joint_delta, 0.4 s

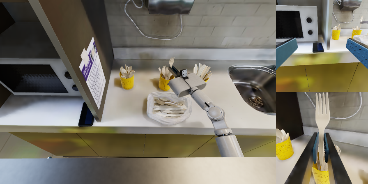R joints -87 86 86 -98 56 23 -48, 615 -192 187, 92 39 -7, 39 -92 -3, 10. L joints -29 -65 149 -107 145 76 -119, 159 280 135, 100 -9 1, -9 -100 0, 94. Torso joints 308. Base. Head 0 52. Camera 60 -1 681, 62 0 -78, -1 -100 0

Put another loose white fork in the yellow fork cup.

R506493484562507485494496
